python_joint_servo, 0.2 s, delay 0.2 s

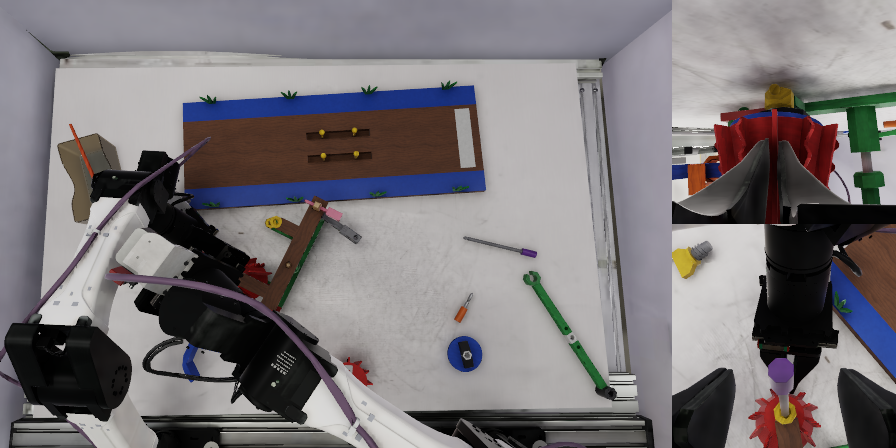R joints 57 126 129 -37 3 -1, 335 193 237, 50 67 -55, 82 -57 5, 59. L joints -3 132 103 -78 26 -47, 344 189 50, -29 -42 -86, 75 -66 7, 3. Camera 310 -6 841, 13 -1 -99, 0 -100 1
right.servo_j([0.999, 2.196, 2.246, -0.653, 0.060, -0.015])
right.gripper.move(0.059)
left.servo_j([-0.057, 2.297, 1.798, -1.369, 0.449, -0.823])
left.gripper.move(0.003)

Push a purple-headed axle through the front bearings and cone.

right.servo_j([1.001, 2.197, 2.231, -0.646, 0.059, -0.016])
right.gripper.move(0.060)
left.gripper.move(0.000)
